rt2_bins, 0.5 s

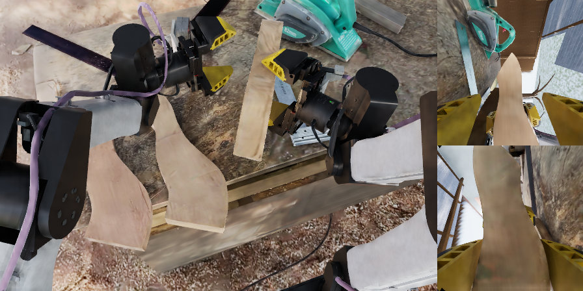R 357 -227 145, 84 54 -9, -17 10 -98, 85. L 447 -189 145, 9 -100 0, 0 0 100, 93. Camera 29 -23 595, 45 -17 -87, -32 -95 1

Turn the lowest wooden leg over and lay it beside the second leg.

0 128 128 128 128 128 128 135 111 100 128 128 128 126 1
